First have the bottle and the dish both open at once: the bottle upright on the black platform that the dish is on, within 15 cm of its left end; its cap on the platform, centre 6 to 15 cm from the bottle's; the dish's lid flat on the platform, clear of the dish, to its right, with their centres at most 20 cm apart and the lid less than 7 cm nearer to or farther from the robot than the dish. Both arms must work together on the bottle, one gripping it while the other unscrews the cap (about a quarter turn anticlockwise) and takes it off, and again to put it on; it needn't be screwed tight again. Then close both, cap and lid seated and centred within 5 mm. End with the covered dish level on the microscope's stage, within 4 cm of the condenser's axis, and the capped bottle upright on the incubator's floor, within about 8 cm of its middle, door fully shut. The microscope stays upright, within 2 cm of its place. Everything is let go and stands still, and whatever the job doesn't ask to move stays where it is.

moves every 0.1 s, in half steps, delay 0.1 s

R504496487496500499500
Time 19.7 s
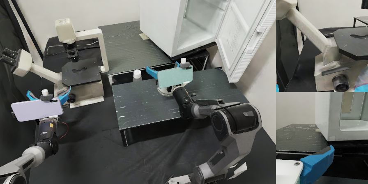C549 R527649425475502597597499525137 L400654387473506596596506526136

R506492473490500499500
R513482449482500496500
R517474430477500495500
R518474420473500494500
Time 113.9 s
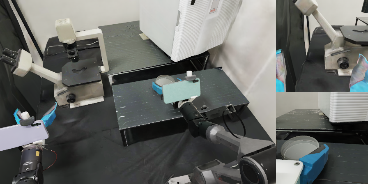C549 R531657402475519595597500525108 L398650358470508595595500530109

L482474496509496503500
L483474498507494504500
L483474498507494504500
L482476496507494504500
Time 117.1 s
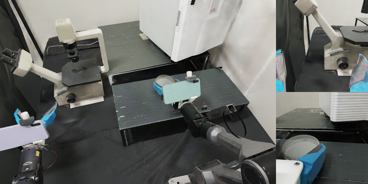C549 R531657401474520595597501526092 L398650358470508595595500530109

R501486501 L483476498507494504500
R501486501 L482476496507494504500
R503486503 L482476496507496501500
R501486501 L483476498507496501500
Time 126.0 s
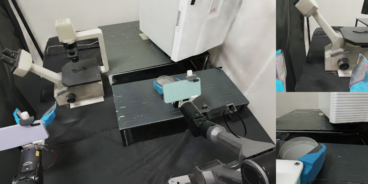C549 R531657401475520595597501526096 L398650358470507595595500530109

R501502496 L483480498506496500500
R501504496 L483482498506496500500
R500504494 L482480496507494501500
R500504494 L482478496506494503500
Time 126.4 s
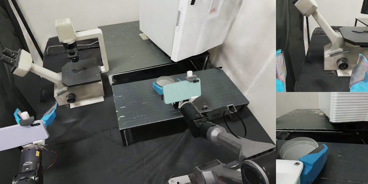C549 R531657401475519595597501526103 L398650358470507595596500530109

R500504494 L479480496506494503500
R500502497 L482480496506496503500
R499498501 L483480498506496503500
R499496504 L483480498507496501500
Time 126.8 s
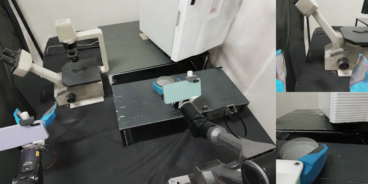C549 R531656401475519595597501526103 L398650358470507595595500530109

R499494504 L483478498506496503500
R497496503 L483478498507494501500
L483480498506494503500
L482480496506494503500
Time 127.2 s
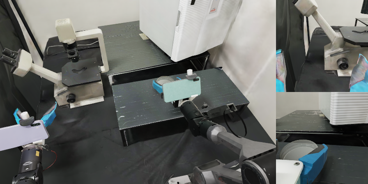C549 R531655402474519595597501526103 L398650358470507595595500530109

R500504497 L482480496506496503500
R500504497 L482480496507496501500
L482480496507496501500
L483478498507496501500
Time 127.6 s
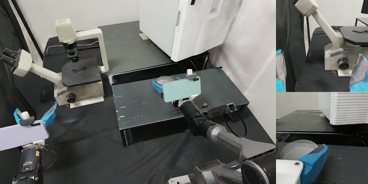C549 R531655402474519595597501526103 L398650358470507595595500530109

L483480498506496503500
L483480498506496503500
L483480498506494503500
L483480498507494501500
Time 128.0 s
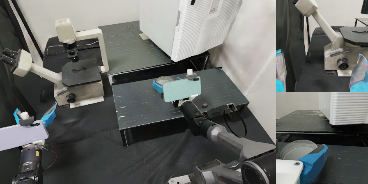C549 R531655402475519595597501526103 L398650358470507595595500530109

L482480496506494503500
L482480496507496501500
L483480498506496503500
L483480498506496500500
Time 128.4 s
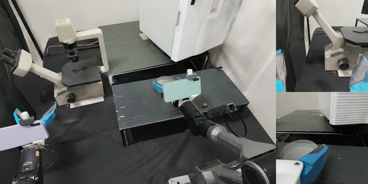C549 R531655402475519595597501526103 L398650358470507595595500530109

L483480498507496501500
L482480496506496503500
L482480496506494503500
L483480498506494503500
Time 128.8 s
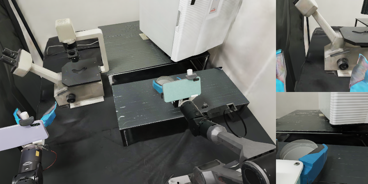C549 R531655401475519595597501526103 L398650358470507595595500530109

L483480498506496503500
L482480496506496503500
L483480498506496500500
L483480498506496500500
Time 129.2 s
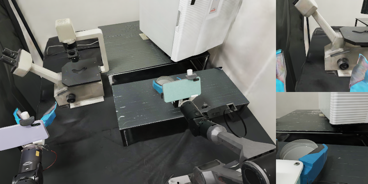C549 R531655401475519595597501526103 L398650358470507595595500530109

L483480498507494501500
L482480496506494503500
L482480496506494503500
L482480496506496503500
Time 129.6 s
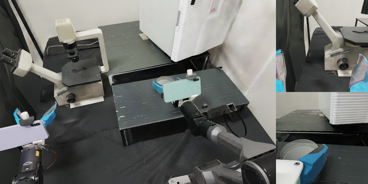C549 R531655401475519595597501526103 L398650358470507595595500530109

L483480498506496503500
R500500500500500500495 L482480496507494501500
R500500500500500500495 L482480496506496503500
R500500500500500500494 L482480496506494503500
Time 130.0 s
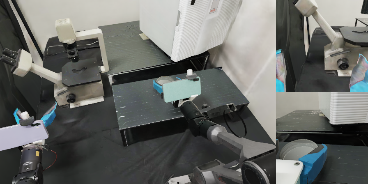C549 R531655401475519595597501526099 L398650358470507595595500530109

R500500500500500500494 L482480496506494500500
R500500500500500500494 L482480496506496503500
R500500500500500500494 L482480496506496503500
R500500500500500500495 L482480496507496501500
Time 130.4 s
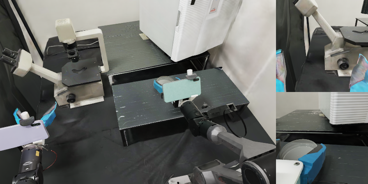C549 R531655401475519595597501526093 L398650358470507595595501530109

R500500500500500500495 L483478498507494501500
R500496503500500500507 L483478498507494501500
R500492506 L483480498506496503500
R499492504 L482480496506496503500
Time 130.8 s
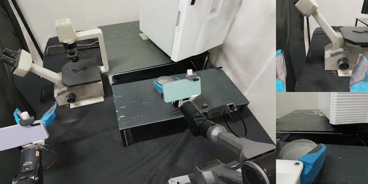C549 R531655401475519595597501526093 L398650358470507595595500530109

R497494506 L482480496507494501500
R499494504 L483480498507496501500
R499494504 L482480496506496503500
R499494504 L483480498507496501500
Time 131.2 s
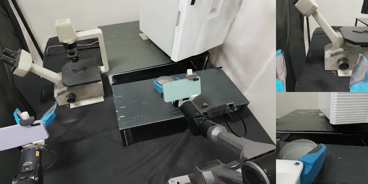C549 R531655401475520595597501526093 L398650358470507595595501530109

R499494504 L483480498507494501500
R499494504 L483478498507494501500
R499494504 L482480496506494503500
R499494504 L483480498506496503500
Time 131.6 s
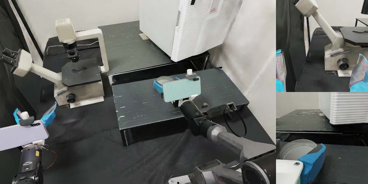C549 R531655401475520595597501526093 L398650358470507595595500530109

R499494504 L483480498506496503500
R499494504 L483480498504496501500
R499494504 L483480498507496501500
R499494504 L483480498507496501500
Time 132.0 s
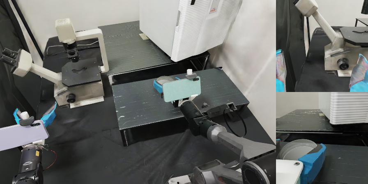C549 R531655401475520595597501526093 L398650358470507595595500530109

R499494504 L483478498506496503500
R499494504 L483480498506496503500
R499494504 L482480496506494503500
R500496503 L482480496506494503500
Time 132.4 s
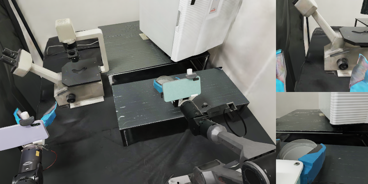C549 R531655402475520595597501526093 L398650358470507595596500530109

R499498501 L482480496506494503500
L482480496506496500500
L483482498506496500500
R500506500 L482482496506496500500
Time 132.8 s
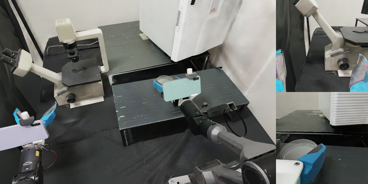C549 R531654402475519595597501526093 L398650358470507595595500530109

R500512500 L482480496506494503500
R500510500500500500514 L482480496506494503500
R500508497501500499507 L482480496504496504500
R500506497 L483480498506496503500
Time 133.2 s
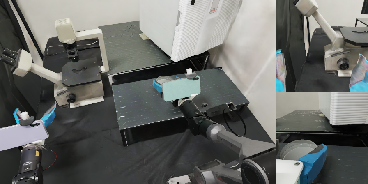C549 R531655402475519595597501526101 L398650358470507595595500530109

R501510496 L483480498506494500500
R503510497 L483480498507494501500
R503510497 L482480496506494503500
R501510496 L482480496506496503500
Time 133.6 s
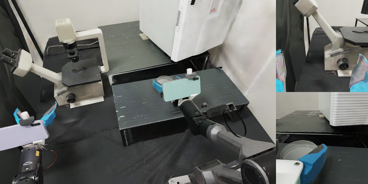C549 R531654402475519595597500526100 L398650358470507595595500530109

R501498499 L483480498506496503500
R501486501 L482480496507496501500
R500476503 L482480496507496501500
R499464504 L483480498507496501500
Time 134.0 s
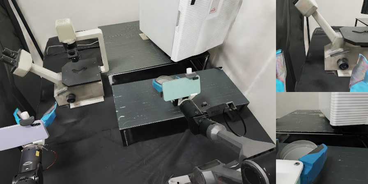C549 R530654402474520595597500526100 L398650358470507595595500530109

R499474513501500501495 L483480498506496503500
R498488520500500500495 L483480498506494503500
R498498526499502501492 L483480498506494503500
R494504527500500500492 L483480498506496503500
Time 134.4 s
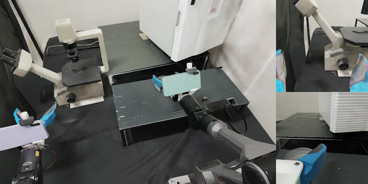C549 R530649405474519595597500526094 L398650358470507595595500530109

R496506518500500500492 L482482496504496501500
R499502510500500500492 L483482498506496500500
R502504504501500501492 L483482498506496500500
R502510504501500501492 L482480496506494503500
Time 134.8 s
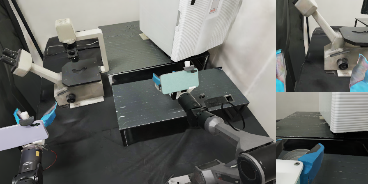C549 R529651407474520595597500526082 L398650358470507595596500530109

R503520503500500500492 L482480496506494503500
R503528497496502499492 L482480496506494503500
R506534494493502499492 L483480498506496503500
R504538493491500497492 L483480498506496503500
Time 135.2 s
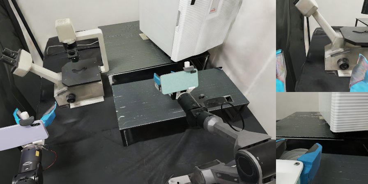C549 R529652408474519595597501526069 L398650358470507595595500530109

R504532493493500499492 L483480498506496503500
R501528493494500497492 L483480498507496501500
R503514494497500497492 L483480498507496501500
R503502497499500499492 L483480498507496501500
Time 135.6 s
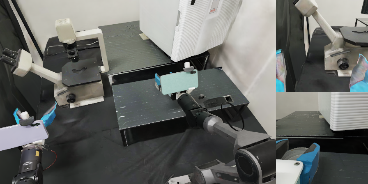C549 R529653408474520595597501526057 L398650358470507595595500530109

R503490497501500499492 L483480498506494503500
R503478500503500500492 L483480498506494503500
R505482489503500500492 L482482496506494503500
R509486479503500500492 L482482496504496501500
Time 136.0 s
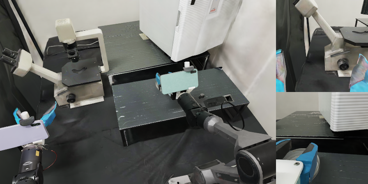C549 R529651408474520595597501526045 L398649358470507595595501530109

R512494467501500499511 L483482498506496500500
R515506459499502499514 L482482496506496500500
R514512456497502497529 L482480496506496503500
R516514454496502499523 L483480498506494503500
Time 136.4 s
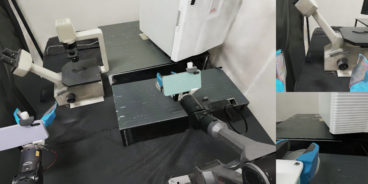C549 R530648404475518595597500526060 L398650358470507595595500530109

R512522462497500500524 L483480498506494503500
R509528470497500500515 L482480496506494503500
R507526479499500499507 L482482496506496500500
R503520489 L483482498504496501500
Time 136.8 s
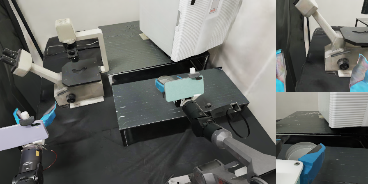C549 R532652398475520595597501525090 L398650358470507595595501530109

R500512494 L482482496506496500500
R500514497 L482480496506494503500
R500522500 L482478496506494503500
R501528501 L482480496506496503500
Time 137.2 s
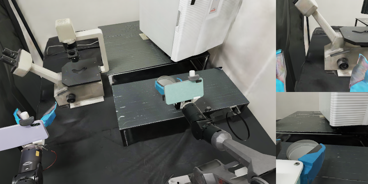C549 R532653397475518595597500526090 L398650358470507595595500530109

R500526500 L483480498507496501500
R501518499 L483478498507496501500
R500512497 L483478498506494503500
R498508496 L483480498506494503500
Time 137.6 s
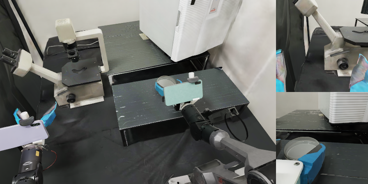C549 R532655398476518595597500525090 L398650358470507595595500530109

R498510496 L482480496506494503500
R498510496 L482480496507496501500
R500510497 L483480498507496501500
R500510497 L482480496507496501500
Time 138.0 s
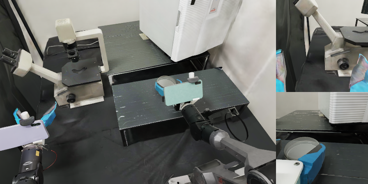C549 R532655398475518595597500525090 L398650358470507595595500530109

R500510497 L483480498506496503500
R498510496 L483480498506496503500
R498508496 L483480498506496503500
R498510496 L483480498506494503500
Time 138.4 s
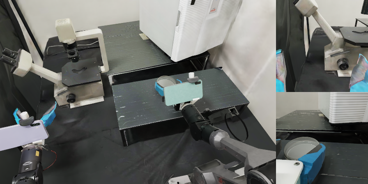C549 R532655398475518595597500525090 L398650358470507595595500530109

R498510496 L483480498507496501500
R501510496 L482480496506494503500
R500508503497498500509 L482480496506494500500
R499508510497498500509 L482482496506496503500
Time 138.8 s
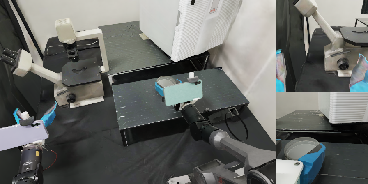C549 R532655398475518595597500525093 L398650358470507595595500530109

R499508510 L482482496504496501500
R497506511 L482480496506496500500
R498504514 L483480498507496501500
R500502514 L483478498506494503500
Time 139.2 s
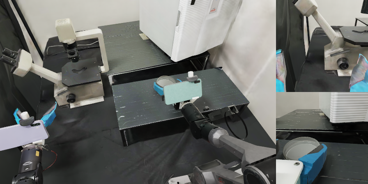C549 R531656400474520595597500526099 L398650358470508595596500530109

R502500510501500501495 L483478498506494503500
R502498504501500501495 L482478496506494503500
R500496503503500500492 L482480496507496501500
R501498501503500500492 L482480496506496503500
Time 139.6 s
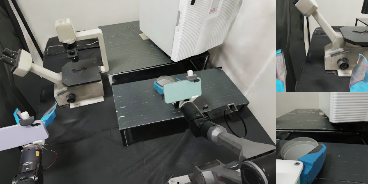C549 R531656401474520595597501526093 L398650358470507595595500530109

R501498501503500500492 L482480496507494501500
R501498501501500501495 L483478498507496501500
R501500501500500500495 L482478496506494503500
R500496503500500500506 L483478498507496501500
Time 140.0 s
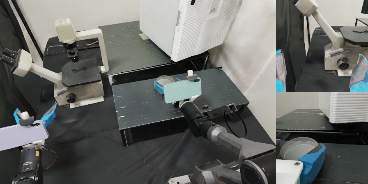C549 R531656401474519595597501526091 L398650358470507595595500530109

R497492506 L483480498506496503500
R497494503 L482480496507494501500
L483478498506496503500
L482480496506496503500
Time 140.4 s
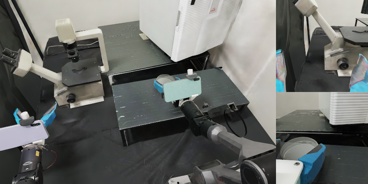C549 R531655402474519595596501526091 L398650358470507595595500530109

L482480496506496503500
L483478498507494501500
L483478498507494501500
L482478496506494503500
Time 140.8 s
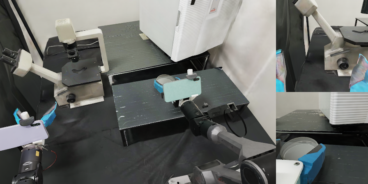C549 R531655402474519595597500526091 L398650358470508595595500530109

L482480496506496503500
L483480498506496503500
L482480496507496501500
L483480498507496501500
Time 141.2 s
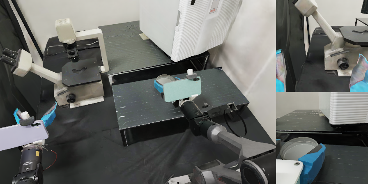C549 R531655402474519595597500526091 L398650358470507595595500530109

L483478498507494501500
L483478498506494503500
L482480496506494503500
L482480496506496503500
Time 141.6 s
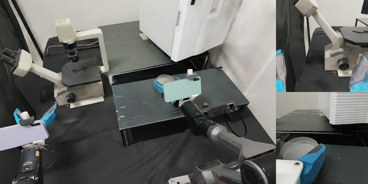C549 R531655402474519595597500526091 L398650358470507595595500530109

L483480498507496501500
L482480496506496500500
L483480498507496501500
L483480498506496503500
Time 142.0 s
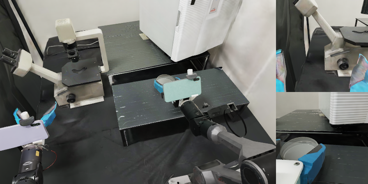C549 R531655402474519595597500526091 L398650358470507595595500530109

L483480498506494503500
L483480498506494503500
R500498500501492499500 L482480496506494503500
R499496499501484496500 L482480496507496501500
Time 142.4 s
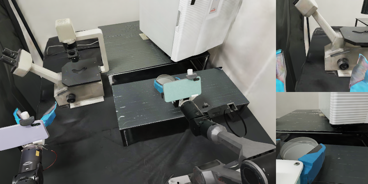C549 R531655402474519595596500526091 L398650358470507595595501530109

R494496497503472491500 L483480498506496503500
R487492496507464487500 L483480498506496500500
R483486495510458490500 L483480498507496501500
R479488491508454491500 L482480496506494503500
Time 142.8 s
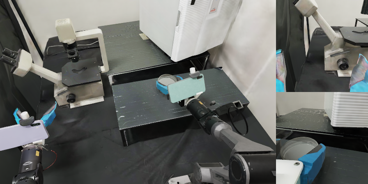C549 R533655402464519591592494538091 L398650358470507595595500530109

R481494491506454494500 L482480496506494503500
R483500489504456496500 L482480496506494503500
R487510490500462500500 L482480496506496500500
R490516490499470501500 L483480498504496501500
